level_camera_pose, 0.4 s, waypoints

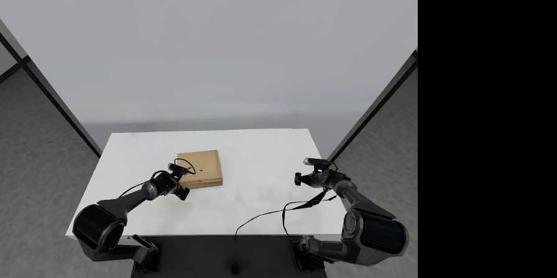R 437 794 404, 8 90 42, -98 1 17, 99. L -181 807 386, -6 93 37, -87 -23 44, 98. Camera 966, -2 76 64, 100 3 0
R609699351508590542402501517099 L455702347494593537413477544098

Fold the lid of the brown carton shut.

L453702346496593537414478546099
